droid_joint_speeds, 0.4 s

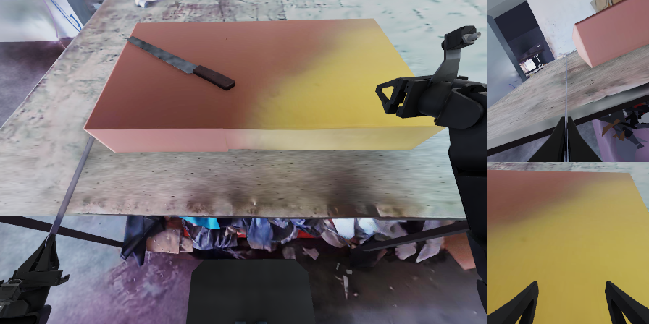R joints -10 34 2 -117 -35 -10 58, 574 -303 214, 88 12 -46, 13 -99 -1, 63. L joints -39 -24 25 81 5 -9 51, 297 478 19, 99 -1 14, 4 -92 -40, 2. Torso joints 0. Base. Camera 221 24 503, 50 1 -86, 0 -100 -1

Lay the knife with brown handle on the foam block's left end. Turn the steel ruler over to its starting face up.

[0.00, 0.00, 0.00, 0.00, 0.00, 0.00, 0.00, 0.36, -0.03, -0.03, -0.01, -0.07, 0.57, -0.52, -0.05, 1.00, 0.000, 0.000, 0.000, 0.000]
